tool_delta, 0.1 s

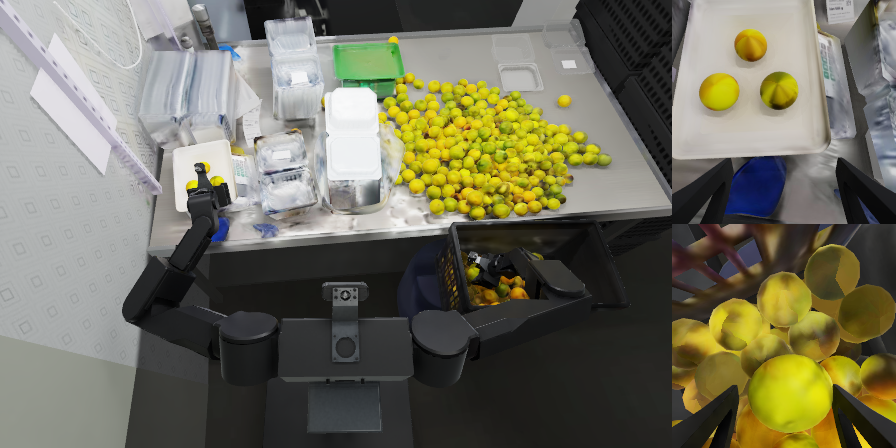R 525 1265 451, -32 94 12, 41 2 91, 63. L -379 986 622, -15 72 68, 98 0 21, 71. Camera 1403, 1 89 46, 100 -1 0

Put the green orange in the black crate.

R530506438497504500501 L500500500500500500501
